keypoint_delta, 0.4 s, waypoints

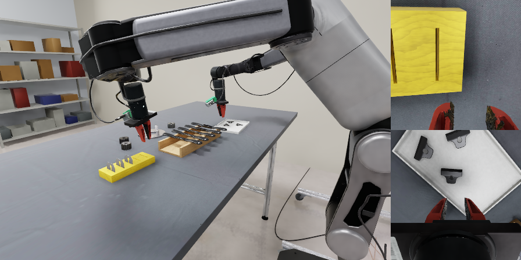R 152 278 1176, 10 99 3, 28 0 -96, 30. L -174 257 723, 13 98 16, 59 -21 78, 18. Camera 353, 0 30 95, 100 0 0

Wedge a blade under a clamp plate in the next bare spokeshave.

R505524513521498500513498507 L459512462476511473470499464
